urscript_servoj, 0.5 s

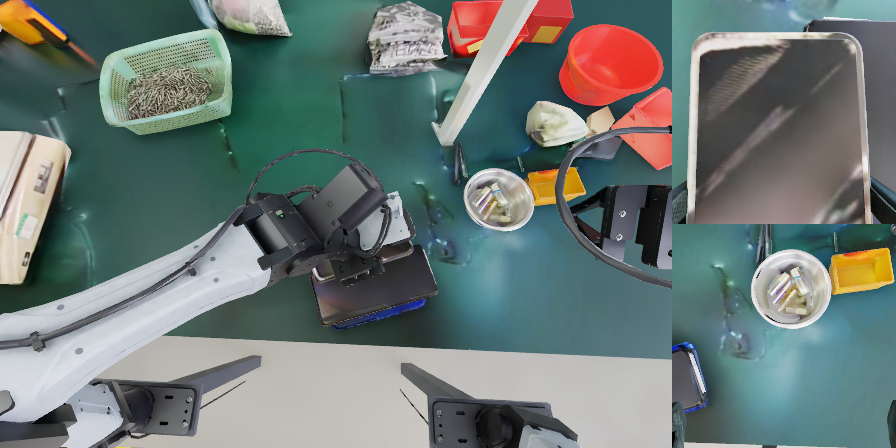R joints -12 78 98 -84 -7 -12, 278 -346 309, 47 3 -88, 4 -100 -1, 98. L joints -51 114 91 -39 9 17, 286 -86 109, 17 -45 -88, -94 -35 0, 74. Camera 152 -50 619, 32 4 -95, 4 -100 -2
servoj([-0.2053, 1.3532, 1.7149, -1.4620, -0.1244, -0.2159]) # right
rq_move(0) # right
servoj([-0.8902, 1.9946, 1.5875, -0.6858, 0.1551, 0.2888]) # left
rq_move(64) # left

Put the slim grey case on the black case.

servoj([-0.8967, 1.9881, 1.6086, -0.6837, 0.1979, 0.3217]) # left
rq_move(104) # left
